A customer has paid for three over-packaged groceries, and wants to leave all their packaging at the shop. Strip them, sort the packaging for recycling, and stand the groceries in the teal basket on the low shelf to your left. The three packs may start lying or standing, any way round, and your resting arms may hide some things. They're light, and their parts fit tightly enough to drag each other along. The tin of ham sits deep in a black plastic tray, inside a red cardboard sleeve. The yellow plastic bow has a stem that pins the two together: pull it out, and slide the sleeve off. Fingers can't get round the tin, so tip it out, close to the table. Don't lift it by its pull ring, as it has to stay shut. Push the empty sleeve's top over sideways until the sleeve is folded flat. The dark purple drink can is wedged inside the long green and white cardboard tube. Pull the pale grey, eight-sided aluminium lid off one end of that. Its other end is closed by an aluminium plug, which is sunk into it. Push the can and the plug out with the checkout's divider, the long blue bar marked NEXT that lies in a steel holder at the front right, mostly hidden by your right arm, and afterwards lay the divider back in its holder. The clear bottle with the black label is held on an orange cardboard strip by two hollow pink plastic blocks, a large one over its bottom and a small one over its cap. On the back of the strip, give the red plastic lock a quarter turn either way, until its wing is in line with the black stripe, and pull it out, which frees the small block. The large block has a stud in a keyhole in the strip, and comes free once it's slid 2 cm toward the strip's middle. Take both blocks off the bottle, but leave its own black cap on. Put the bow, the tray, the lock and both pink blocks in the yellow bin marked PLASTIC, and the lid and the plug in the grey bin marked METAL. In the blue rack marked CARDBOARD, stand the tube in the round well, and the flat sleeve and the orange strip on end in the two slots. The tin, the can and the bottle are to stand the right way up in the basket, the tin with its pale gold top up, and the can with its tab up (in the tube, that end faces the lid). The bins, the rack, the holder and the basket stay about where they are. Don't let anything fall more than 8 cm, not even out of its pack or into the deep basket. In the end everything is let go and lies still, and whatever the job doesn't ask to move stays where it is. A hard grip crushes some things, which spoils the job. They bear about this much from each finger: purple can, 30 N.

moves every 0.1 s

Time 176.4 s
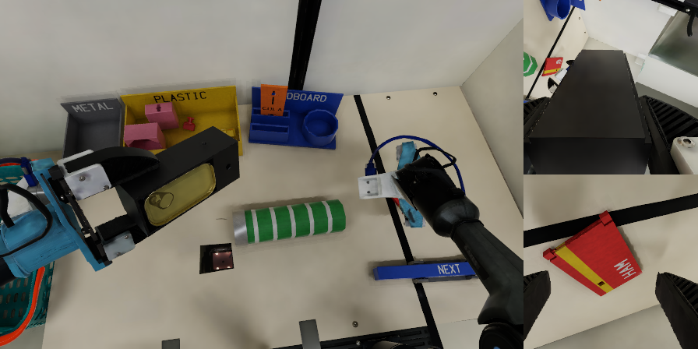C565 R589656321540586532489470595091 L472587292579523557499408539067

R503506492482470479500
R505508493483474480500
R506509494484477482500
R506511495487483486500
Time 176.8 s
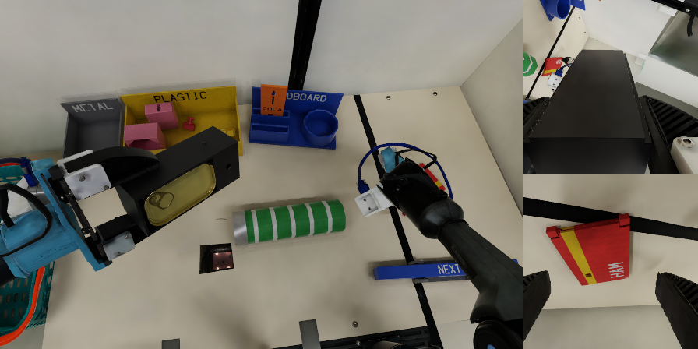C565 R589656321547582533458489590091 L472587292579523557499408539067

R507512495490487489500
R506511494493493492500
R505509494495496495500
R503507496496498498500
